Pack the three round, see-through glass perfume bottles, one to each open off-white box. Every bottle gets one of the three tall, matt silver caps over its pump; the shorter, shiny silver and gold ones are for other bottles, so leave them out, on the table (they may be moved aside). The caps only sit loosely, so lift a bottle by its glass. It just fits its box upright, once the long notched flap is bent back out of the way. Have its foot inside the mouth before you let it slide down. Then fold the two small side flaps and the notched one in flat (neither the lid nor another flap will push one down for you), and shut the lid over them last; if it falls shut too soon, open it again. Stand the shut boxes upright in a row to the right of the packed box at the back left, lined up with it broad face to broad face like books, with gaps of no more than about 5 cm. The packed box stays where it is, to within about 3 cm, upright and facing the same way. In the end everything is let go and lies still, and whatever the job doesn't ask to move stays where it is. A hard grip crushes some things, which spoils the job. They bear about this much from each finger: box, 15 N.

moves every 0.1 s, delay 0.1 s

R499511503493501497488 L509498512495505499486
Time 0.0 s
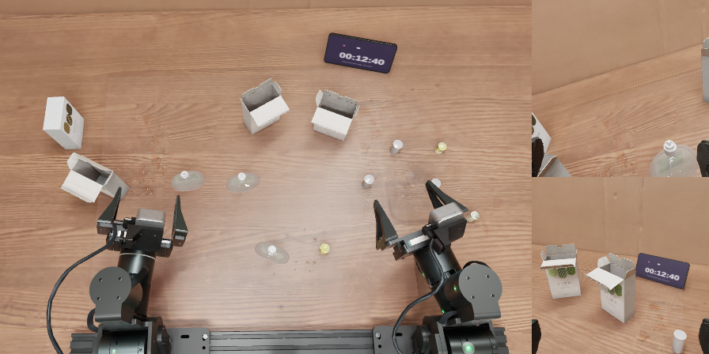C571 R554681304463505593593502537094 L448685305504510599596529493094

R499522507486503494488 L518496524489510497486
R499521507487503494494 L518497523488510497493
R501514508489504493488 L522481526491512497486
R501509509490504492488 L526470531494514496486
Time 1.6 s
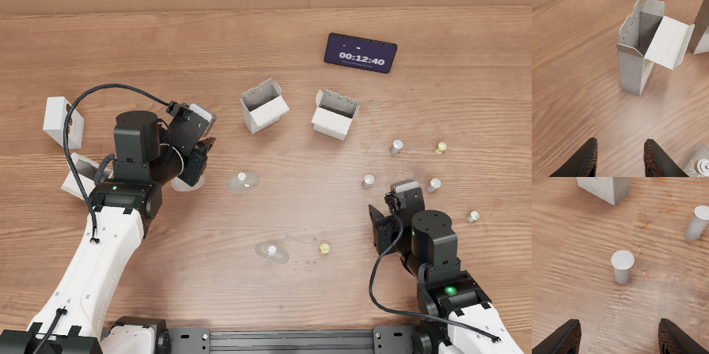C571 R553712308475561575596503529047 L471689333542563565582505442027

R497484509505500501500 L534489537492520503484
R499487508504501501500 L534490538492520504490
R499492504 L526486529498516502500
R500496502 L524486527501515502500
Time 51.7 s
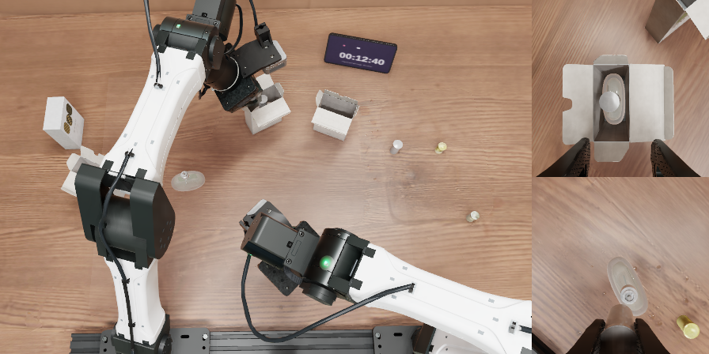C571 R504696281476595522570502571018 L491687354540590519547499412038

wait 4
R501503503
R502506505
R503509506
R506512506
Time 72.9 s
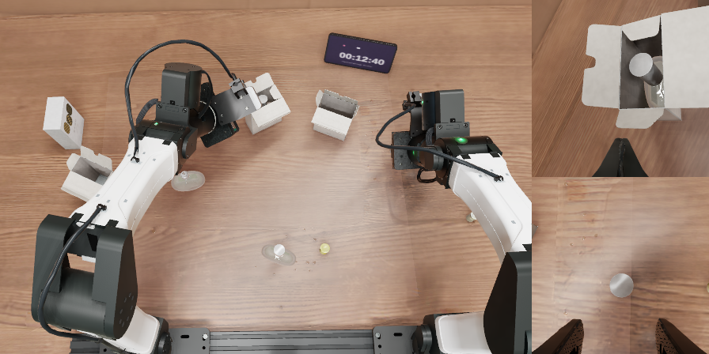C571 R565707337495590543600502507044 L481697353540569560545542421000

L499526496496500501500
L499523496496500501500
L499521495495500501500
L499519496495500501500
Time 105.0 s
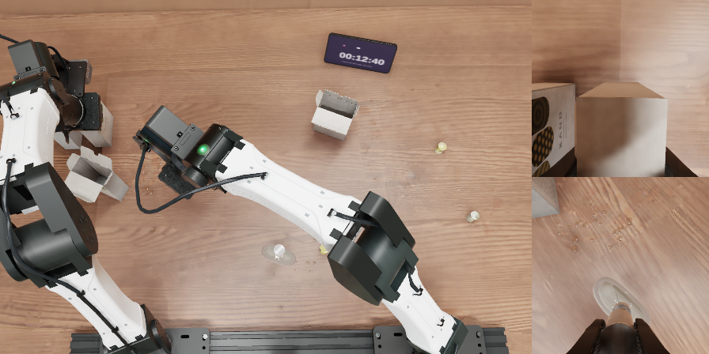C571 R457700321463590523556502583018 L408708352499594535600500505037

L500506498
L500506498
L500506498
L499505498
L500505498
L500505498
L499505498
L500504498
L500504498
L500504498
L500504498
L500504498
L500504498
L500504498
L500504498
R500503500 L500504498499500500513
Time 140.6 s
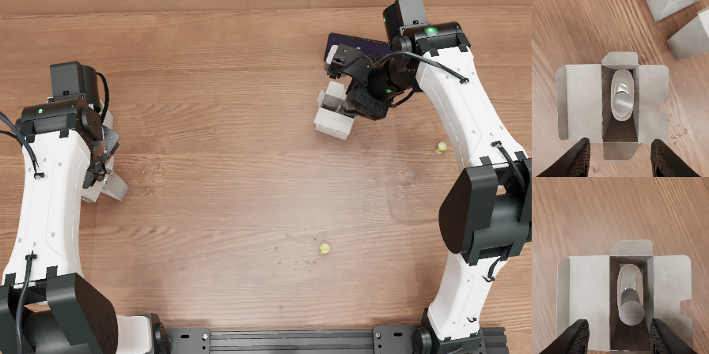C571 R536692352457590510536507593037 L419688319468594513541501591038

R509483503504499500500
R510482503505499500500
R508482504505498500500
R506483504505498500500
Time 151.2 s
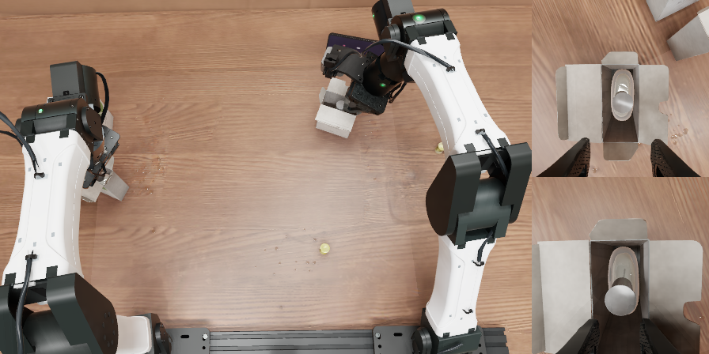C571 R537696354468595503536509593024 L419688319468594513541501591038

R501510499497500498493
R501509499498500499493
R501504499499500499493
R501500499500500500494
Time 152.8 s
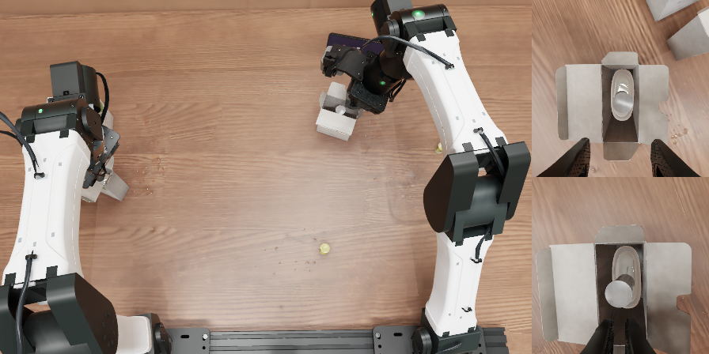C571 R537694353469595501537511592009 L419688319468594513541501591038

R505473501511499507495
R507474497511499506500
R506477496508499505500
R503481498506498504500
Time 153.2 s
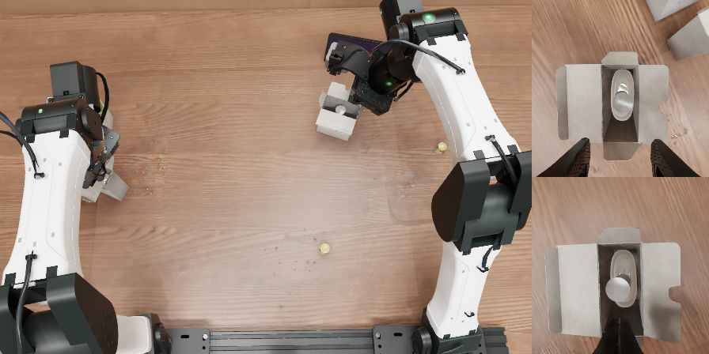C571 R538691353466594506537507593000 L419688319468594513541501591038

R502485500504498503500
R502486500504499502500
R503485500504499502500
R503485500504499502500
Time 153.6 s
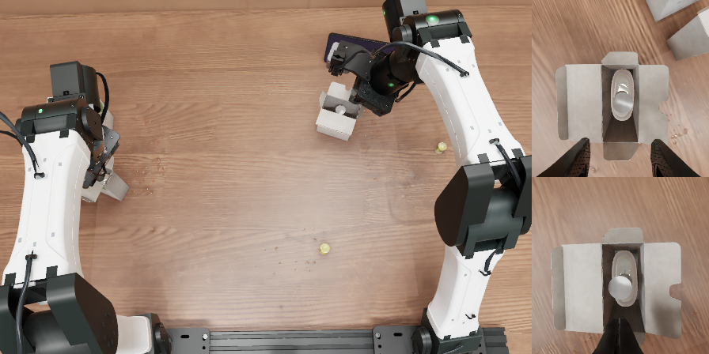C571 R538690352465593507536506593000 L419688319468594513541501591038

R503486500503499502500
R501490500
R500495500
R499497501
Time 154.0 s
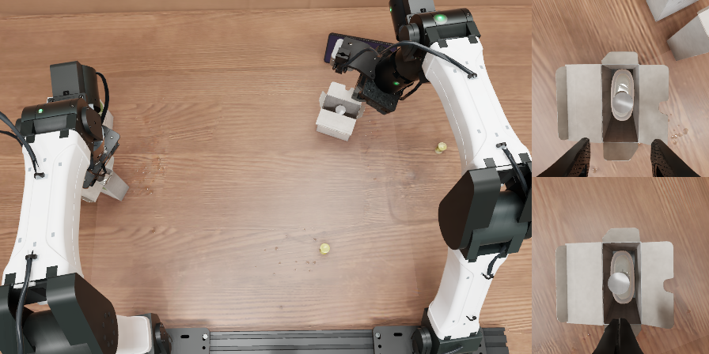C571 R539688352463592509535505594000 L419688319468594513541501591038

R500497501
R500497502
R500497503
R500498502
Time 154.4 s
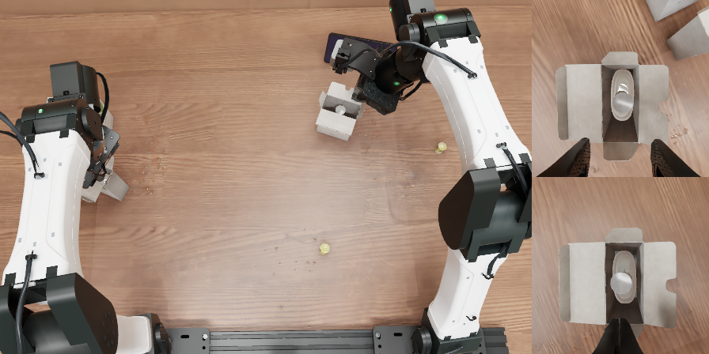C571 R539687352463592509535505594000 L419688319468594513541501591038

hold
hold
hold
R488504506503501494500 L488508504499500495495
R476507511506501488500 L476516508498500491495
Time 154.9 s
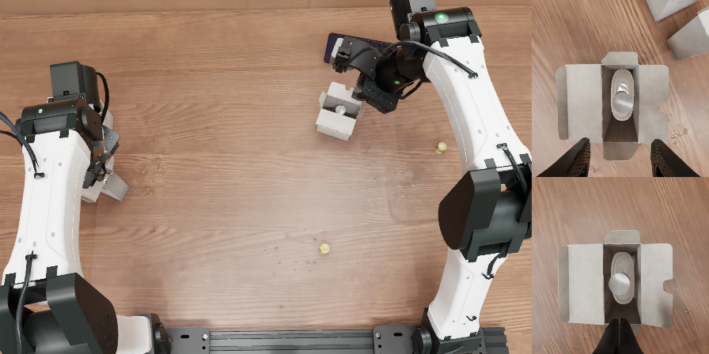C571 R539687353463592510535504594000 L419688319469594513541501591037

R472510512507502486500 L473518509497501489493
R466517512506503482500 L472514514500502488493
R469525514505505479500 L473509518503503488493
R475529516504506480500 L475506517504502489493
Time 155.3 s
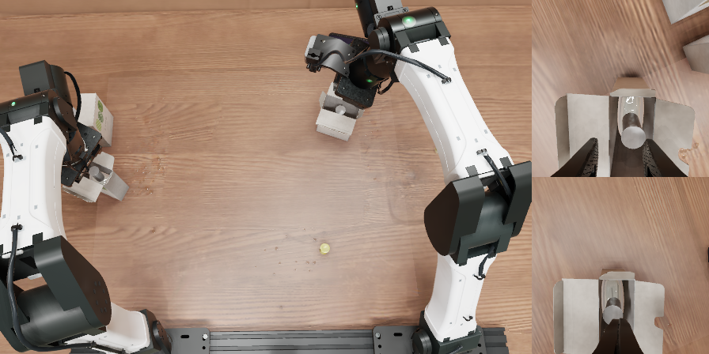C571 R529685356473594519532490594000 L411694320479598507539502592028

R475530516505506479500 L473503520506503487493
R474526518508507477500 L470499523508504485493
R480520515507507481500 L475498519507504487493
R491534508503506486500 L489513510505504491493
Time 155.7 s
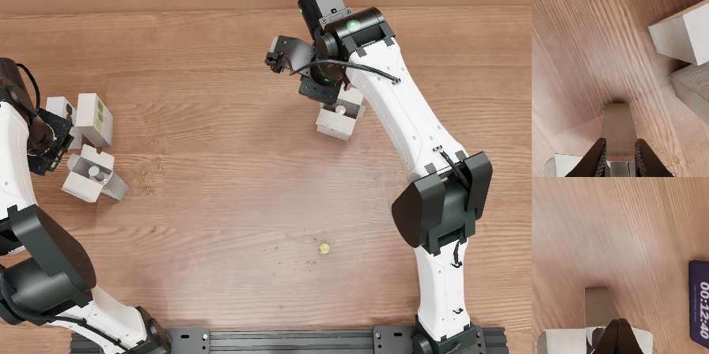C571 R518688360489595528531477592000 L400696326491599512538492592018

R505549504500506490500 L502526504503504495493
R510563500497505491500 L506538498501503496495
R511554493494504491500 L507535491498502496495
R509522495498503494500 L506519492499500497495
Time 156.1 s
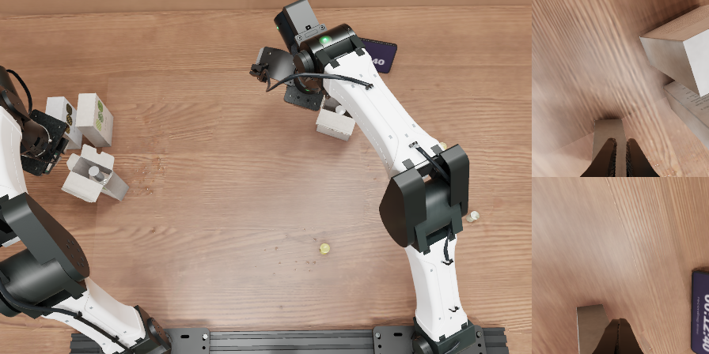C571 R516698362496595531531472591000 L399702328496599515540488591006

R507501498502501497500 L503504496501499498500
R513498496501502498500 L508493494501499500500
R519494493500502500500 L514484491501500502500
R522490493499502500500 L517481488
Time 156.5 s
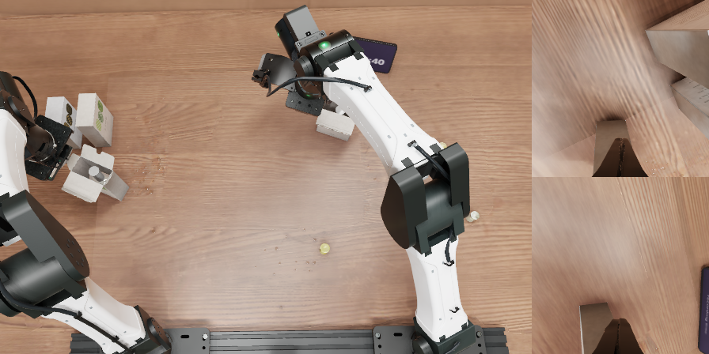C571 R517699361497595530531472591000 L400704327497599515540488591000

R523490492 L518479489
R514497491 L511486491
R507503491498499498500 L505494492
R504506493498499497500 L503498493
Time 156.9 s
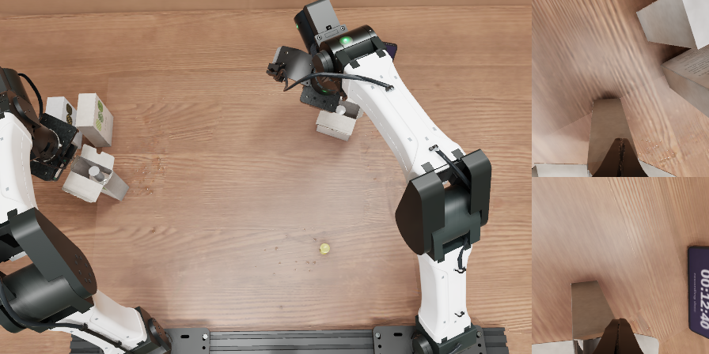C571 R523694361496595532533471590000 L404699326496598517541486590000

R504507493498499497500 L502499493
R508505493498500498500 L506497492
R512504492 L509496490
R515503491 L512495492
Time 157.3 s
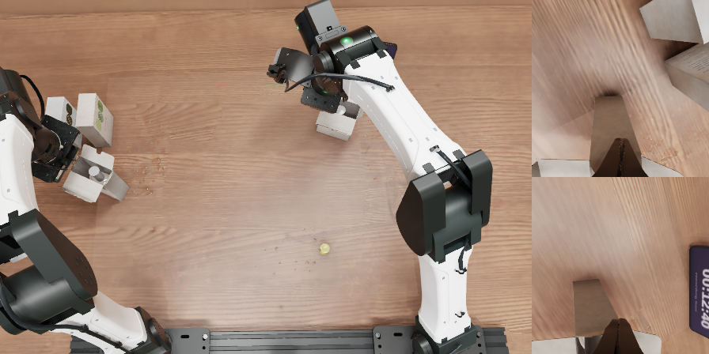C571 R523695360497595531533472590000 L405699325496599516540487590000

R517503491 L512496492
R513508493 L511502492
R510513493 L509506493
R507517494499500498500 L505509495
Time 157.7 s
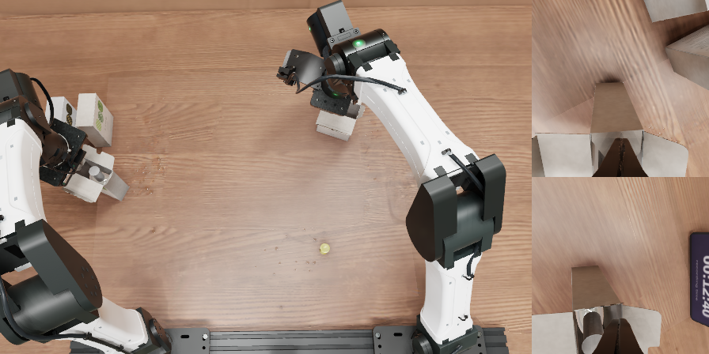C571 R527695359497595531533471590000 L409699323496599516541487591000

R506518495499502497500 L502510499
R502524495497501496500 L501519497498499498500
R500531494496501495500 L499528495496500497500
R500527494496501495500 L499522495497500498500
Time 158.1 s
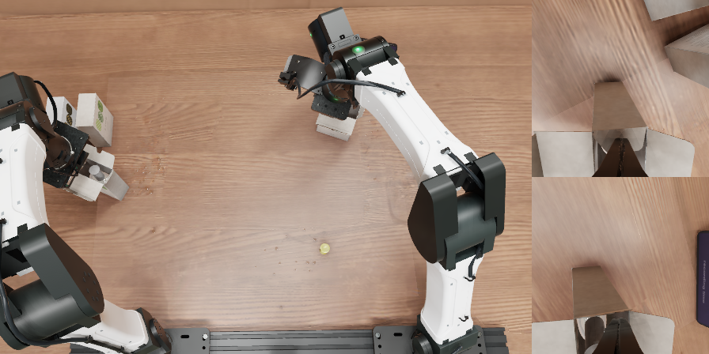C571 R528698358497595531533471590000 L409699323495598518540486590000

R502524494496501495500 L501516493497500498500
R503498496498501497500 L504496494498500499500
R505474498500500499500 L506476497499500501500
R516468497504499504500 L516475493503499505500
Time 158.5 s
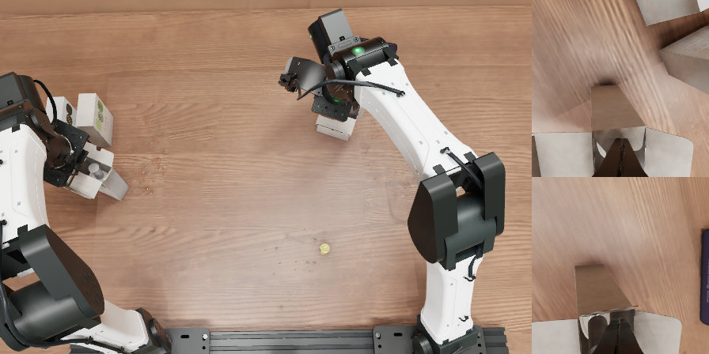C571 R528697357498596529533473591000 L410699323495598517540486590000

R525471497507498508500 L523475495509499510500
R526484493504498506500 L520483494508498509500
R529500487501496506500 L522494486506496509500
R529512484500494508500 L524502485506495510500
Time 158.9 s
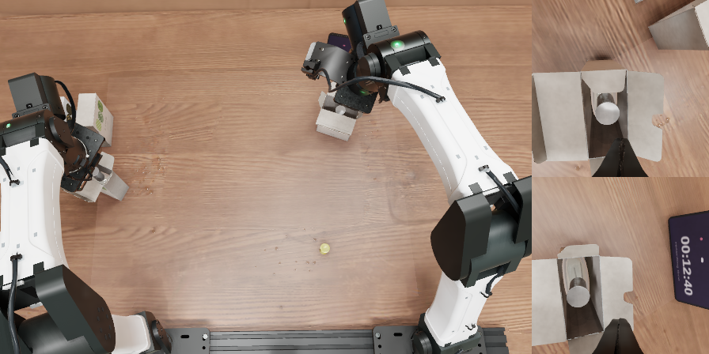C571 R536686358491592537535468588000 L418692321489597524543483589000

R526516481498494508500 L524502483505495509500
R529513480499493510500 L523500483506492511500
R528513478501490512500 L523504481506490513500
R519514480499491509500 L516505484504491510500
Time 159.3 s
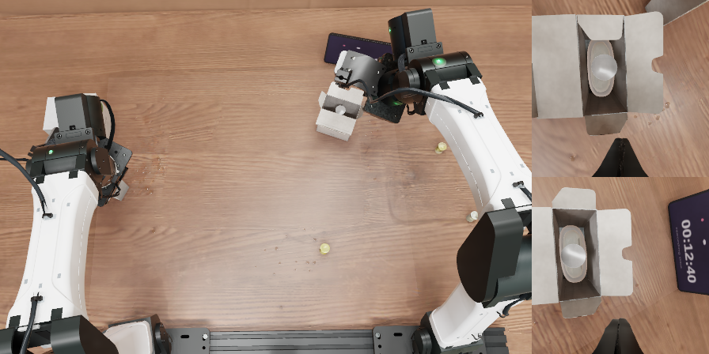C571 R547688354480590539536470588000 L428693316480594529545483588000

R506522486498493506500 L501513491503491507500
R494531492498494503500 L492523497502492505500
R493545491495496502500 L492529497501495503500
R495553491493498500500 L494529498501497502500
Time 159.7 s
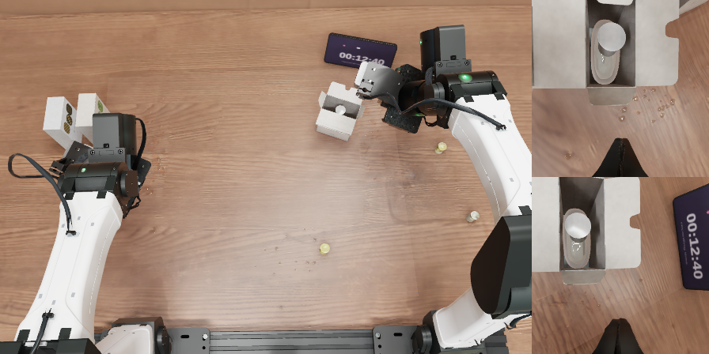C571 R552692352472587540533470589000 L432698314472591531541481589000

R496546491493499500500 L495521498
R496540489491500498500 L496522494495499500500
R495532489492501497500 L496523492492500499500
R490522495493501497500 L493513498494500499500
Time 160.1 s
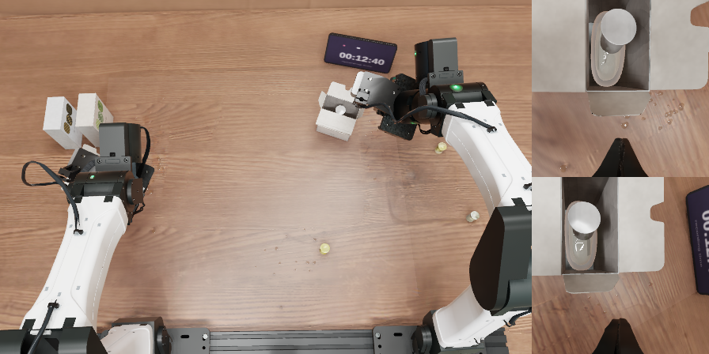C571 R551698352472587540533470590000 L431704314472591531540482590000

R486517499494501497500 L490501503498500499500
R485510501494501498500 L489491506
R486502505496502498500 L490485508
R491504504497502498500 L489482511
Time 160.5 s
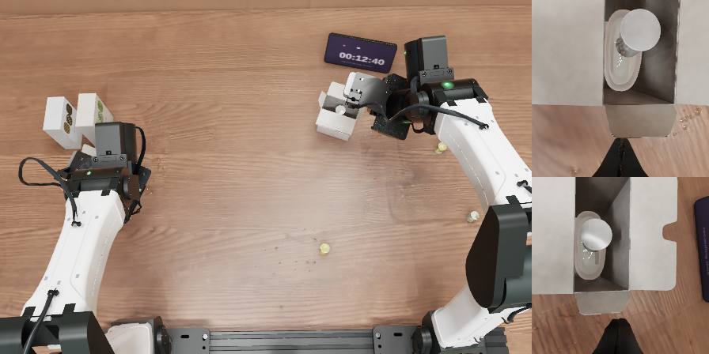C571 R548697351472588537531472591000 L429705313472592527539485591000

R494511502496502498500 L489483512
R496518499495502498500 L492488510
R496519499495502498500 L495493508
R491515501496502498500 L496496506
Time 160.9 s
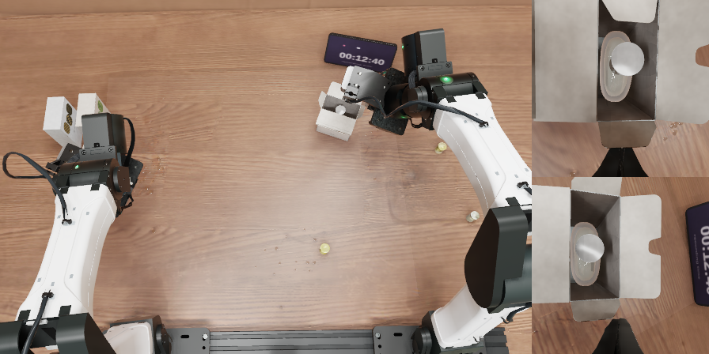C571 R547695352472588538532471590000 L427701314472592528539484591000

R486512503496502498500 L495497506
R482513505496502498500 L491494508
R481517506496502498500 L486491511
R486522504496502498500 L483492514
